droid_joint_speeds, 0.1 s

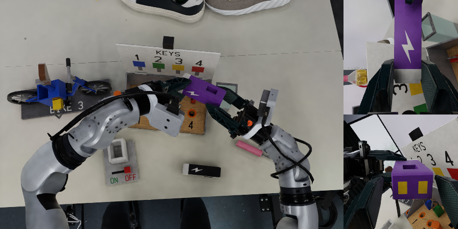R joints -19 -57 -1 2 91 27 42, 333 -143 223, 57 79 23, 76 -40 -51, 59. L joints -78 36 -47 1 1 12 -47, 357 -81 230, 41 -81 -43, -45 23 -86, 26. Camera 133 -46 835, 27 -1 -96, -3 -100 0

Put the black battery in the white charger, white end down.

[0.46, -0.22, -0.18, 0.05, -0.14, -0.11, 0.55, 0.27, 0.07, 0.42, 0.04, -0.14, -0.02, -0.31, -0.20, 1.00]
